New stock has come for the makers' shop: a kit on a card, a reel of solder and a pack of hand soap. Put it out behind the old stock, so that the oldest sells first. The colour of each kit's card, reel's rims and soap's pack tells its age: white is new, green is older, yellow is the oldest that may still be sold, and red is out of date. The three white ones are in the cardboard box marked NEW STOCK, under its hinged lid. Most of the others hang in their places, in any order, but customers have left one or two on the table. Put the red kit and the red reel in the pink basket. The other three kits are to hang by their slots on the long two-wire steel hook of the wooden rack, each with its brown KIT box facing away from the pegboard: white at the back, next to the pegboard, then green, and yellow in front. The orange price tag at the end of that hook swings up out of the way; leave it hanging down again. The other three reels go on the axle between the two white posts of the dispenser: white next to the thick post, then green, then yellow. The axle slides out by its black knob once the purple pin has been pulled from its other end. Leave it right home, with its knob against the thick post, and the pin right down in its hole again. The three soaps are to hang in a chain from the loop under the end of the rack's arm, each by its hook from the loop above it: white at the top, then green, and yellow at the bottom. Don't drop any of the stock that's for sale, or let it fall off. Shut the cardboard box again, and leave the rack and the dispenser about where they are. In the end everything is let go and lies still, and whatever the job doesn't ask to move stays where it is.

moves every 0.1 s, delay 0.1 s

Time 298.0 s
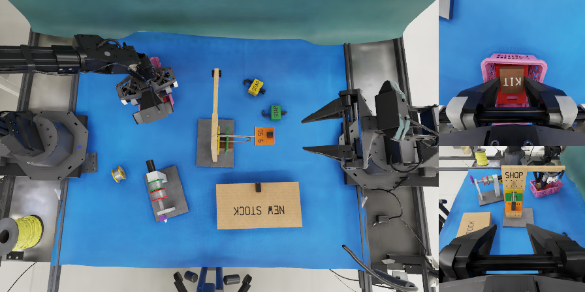C579 R542629278409541502502499600051 L452679317499600497406498465037

R496508501500501497500 L498500501
R496509501500500496500 L498501500
R496510500500500496500 L498501500
R496509501499500496500
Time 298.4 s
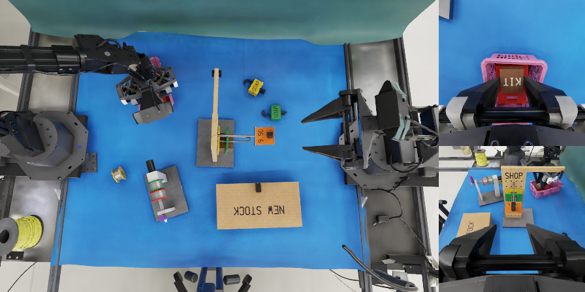C579 R542629278409541502501499600051 L452679317499600497406498465037

R496510501499501496500
R496508502499501497500 L498501500
R496509502500501496500 L498501501
R496509502500501496500 L498500500
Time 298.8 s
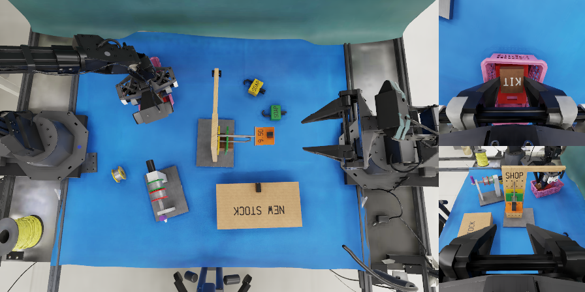C579 R542629278409541501501500600051 L452679317499600497406498465037

R496509502500501496500 L498500500
R496508501500500497500 L498500501
R496509501500501496500 L498501500
R496509502500501496500 L498500500
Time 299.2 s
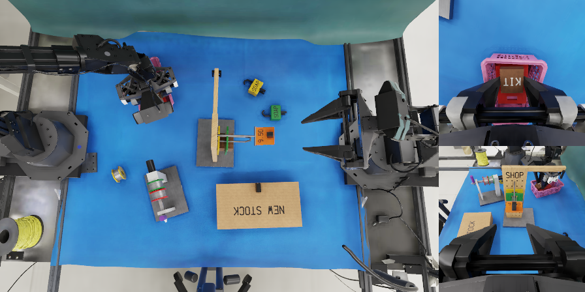C579 R542629278409541502502500600051 L452679317499600497406498465037

R496509501500501496500 L498501500
R496508501500500497500 L498500501
R496508500500500497500 L498500500
R495508501499500497500 L498501501
